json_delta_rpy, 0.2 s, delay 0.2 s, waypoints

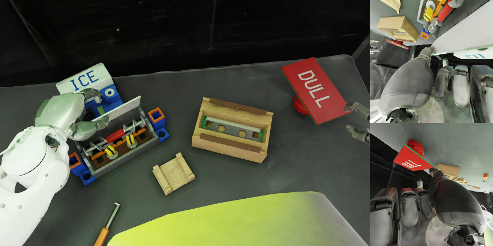R 428 -414 137, 64 22 -74, -73 -14 -67, 36, tips -49 -71 200, -46 -116 199, -25 -78 96, -5 -80 91, 14 -87 81. L 536 190 160, 37 -42 -83, 92 27 27, 36, tips -48 73 197, -47 118 197, -26 76 99, -5 79 94, 13 84 83. Camera 167 43 784, 44 -7 -90, -16 -99 0

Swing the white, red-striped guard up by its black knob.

{"right": {"position": {"x": 0.5, "y": 0.4, "z": 0.3}, "rotation": {"roll": 0.0, "pitch": 0.2, "yaw": 0.1}, "grip": 0.40, "thumb": {"thumb_x": 0.3, "thumb_y": -0.6, "thumb_z": -0.1}, "index": {"index_x": 0.3, "index_y": 0.9, "index_z": -0.2}}, "left": {"position": {"x": 21.9, "y": 9.3, "z": 4.8}, "rotation": {"roll": -1.7, "pitch": 6.2, "yaw": 0.0}, "grip": 0.37, "thumb": {"thumb_x": 0.1, "thumb_y": 0.2, "thumb_z": 0.0}, "index": {"index_x": 0.2, "index_y": -0.7, "index_z": -0.2}, "ring": {"ring_x": 0.0, "ring_y": 0.0, "ring_z": 0.1}}}
